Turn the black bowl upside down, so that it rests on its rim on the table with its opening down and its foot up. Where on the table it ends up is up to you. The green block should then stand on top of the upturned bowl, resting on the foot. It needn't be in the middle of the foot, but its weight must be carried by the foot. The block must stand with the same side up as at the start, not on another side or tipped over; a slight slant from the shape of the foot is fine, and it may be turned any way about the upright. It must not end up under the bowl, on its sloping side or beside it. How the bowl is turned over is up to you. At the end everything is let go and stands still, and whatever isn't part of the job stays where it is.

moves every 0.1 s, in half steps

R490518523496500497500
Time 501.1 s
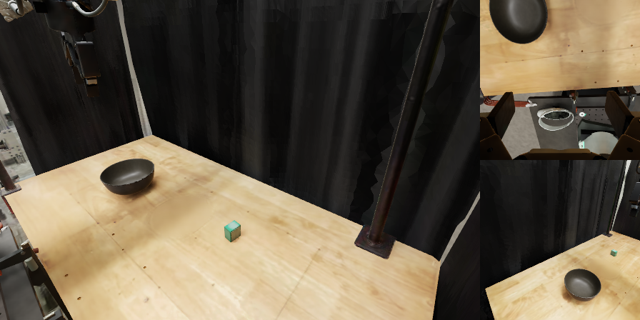C529 R417532383486599506565514425087e355440285

R480536543495502495500
R474546556493502493500
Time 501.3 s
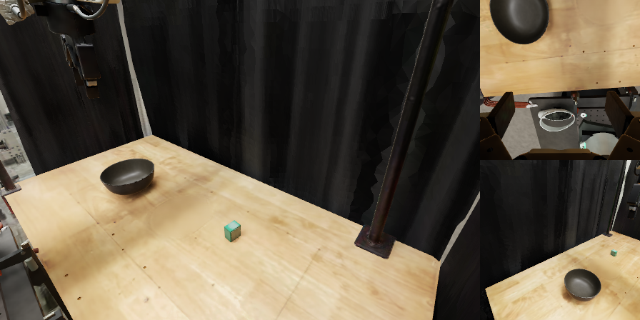C529 R415534385487599506565513425087e355440287

R472556568492504490500
R473558572490504488500
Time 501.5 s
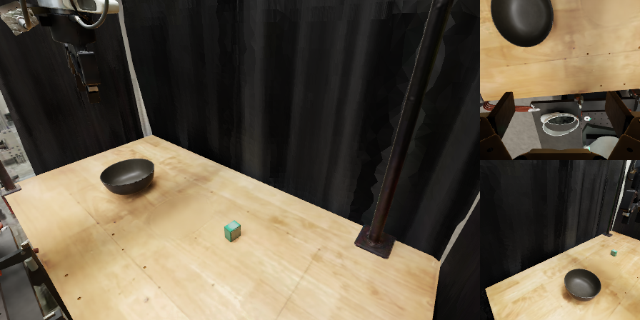C529 R412538390489599504565510425087e357440290

R475558575490504488500
R486540558492504490500
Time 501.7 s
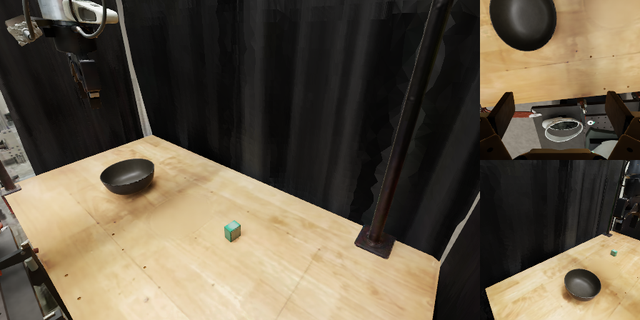C529 R410543394492600501565506424087e359440293

R487538563493504491500
R488540567493504491500
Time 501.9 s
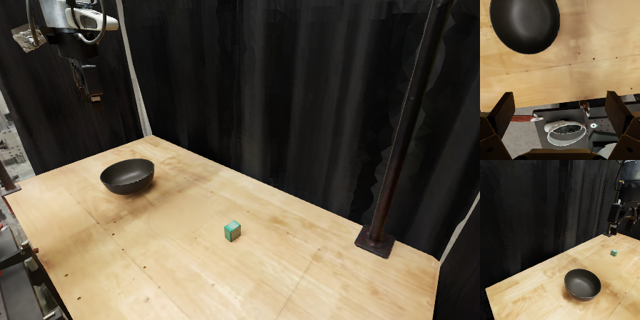C529 R408546398493600500564504424087e361441297

R483546576492506488500
R487536563493504493500
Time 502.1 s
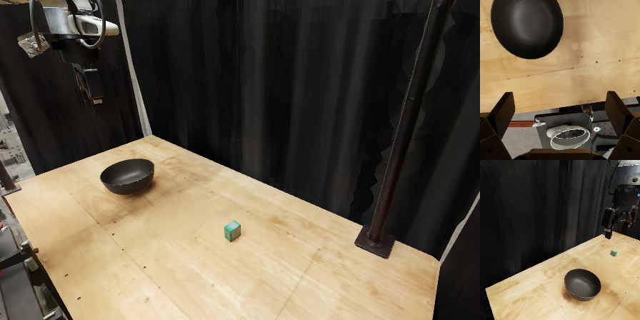C529 R406549402496600498564501423087e363441300

R484540568493504493500
R483542572493504491500
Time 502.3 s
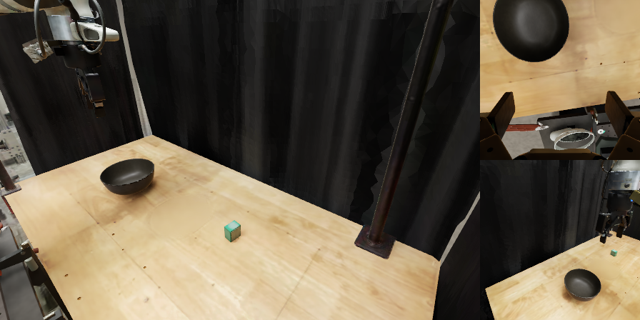C529 R404552406497600496563499423087e365442304

R482550580492504488500
R484538566493504493500
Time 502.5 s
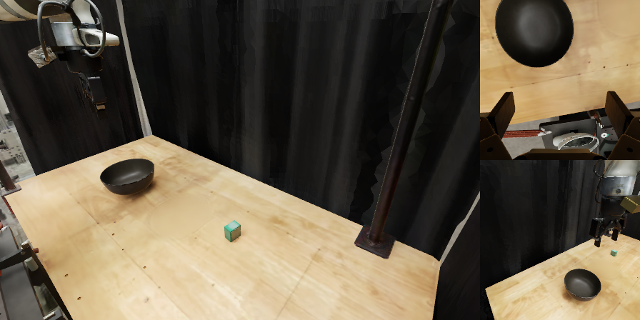C529 R403556410500600494563495422087e367443309

R482542570493504493500
R483544574493504491500
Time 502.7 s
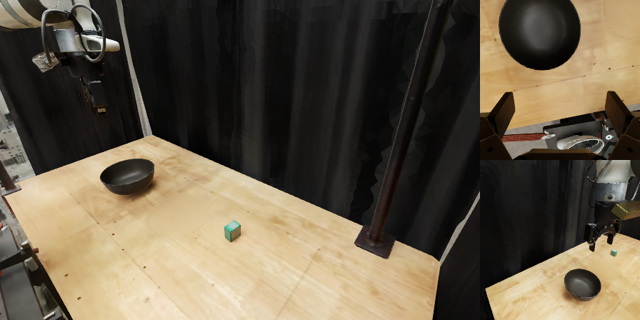C529 R401559414501600492562493422087e369445313

R480550582492504488500
R484538568493504493500
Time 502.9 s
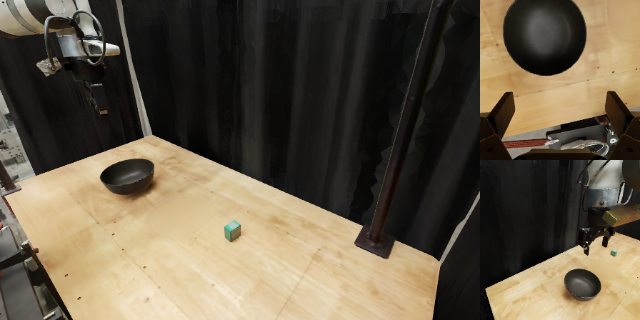C529 R399562418504599490562490422087e371447318

R481542572493504493500
R483544572491506492500
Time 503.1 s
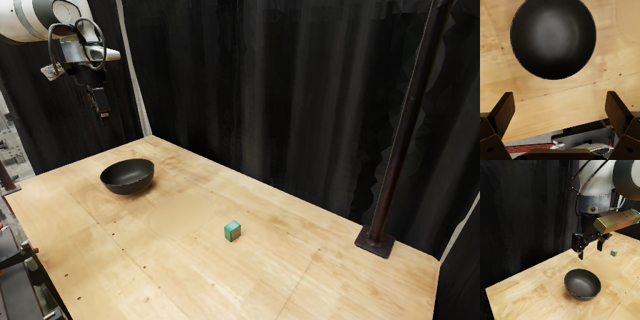C529 R397566422505599489561489422087e373449323

R478550579490506490500
R483538562491504492500
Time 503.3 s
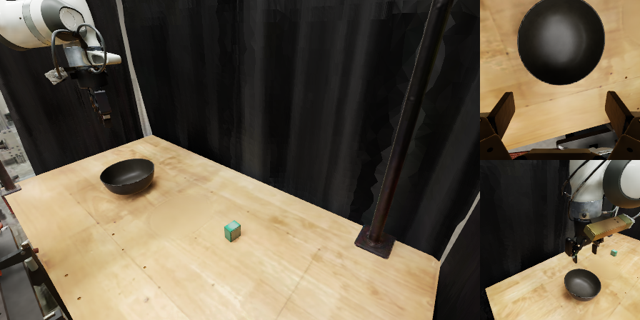C529 R395569427507599488560486421087e374452328

R481542564491504492500
R484544566490504490500
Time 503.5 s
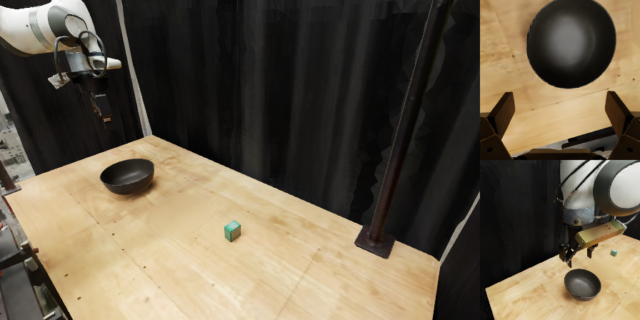C529 R393573431508599486560484421087e375455332

R481548572488506488500
R488538559490506490500
